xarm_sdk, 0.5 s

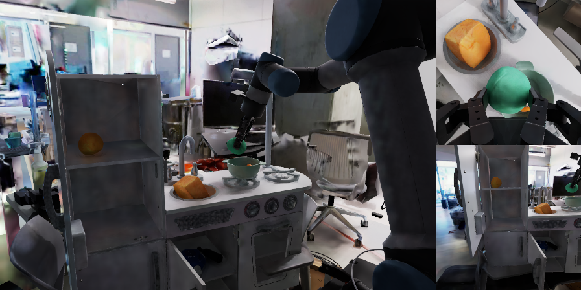R 727 -170 423, 33 14 -93, 52 -85 5, 52. Camera -11 604 642, 72 -66 -21, -68 -74 0
arm.set_servo_cartesian([726.6, -170.4, 423.4, 176.8, -20.6, 32.3])
arm.set_gripper_position(516)

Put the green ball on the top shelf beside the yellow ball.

arm.set_servo_cartesian([706.6, -145.3, 469.0, 174.1, -30.6, 22.4])
arm.set_gripper_position(113)
